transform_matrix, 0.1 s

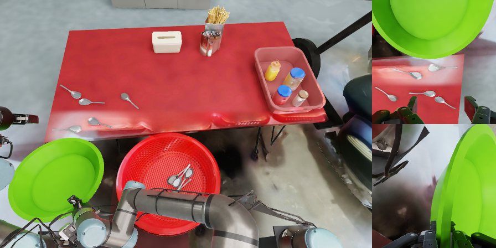R 177 405 92, 43 50 -75, 57 49 66, 18. L 417 541 357, 45 1 -89, -2 100 0, 71. Camera -2 -2 1078, 49 -4 -87, -2 -100 3
right matrix: -0.699 0.569 0.433 0.177 0.712 0.493 0.500 0.405 0.071 0.658 -0.750 0.092; gripper: 0.018
left matrix: -0.892 -0.018 0.451 0.417 -0.016 1.000 0.008 0.541 -0.451 0.000 -0.893 0.357; gripper: 0.071

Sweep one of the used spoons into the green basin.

right matrix: -0.699 0.569 0.433 0.176 0.711 0.494 0.500 0.404 0.071 0.658 -0.750 0.067; gripper: 0.000
left matrix: -0.893 -0.018 0.450 0.431 -0.016 1.000 0.009 0.533 -0.450 0.001 -0.893 0.337; gripper: 0.065
